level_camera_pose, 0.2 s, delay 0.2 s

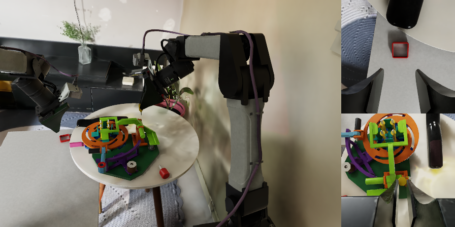R -48 409 666, -80 58 -18, -20 3 98, 12. L -345 535 683, 44 87 23, 44 1 -90, 51. Camera 560, 6 55 83, 99 -11 0
R488602416420558482480503598012 L414634421544587523544501410051

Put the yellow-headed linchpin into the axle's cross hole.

R486601418415550481479501598000 L414634421544587523544501410052
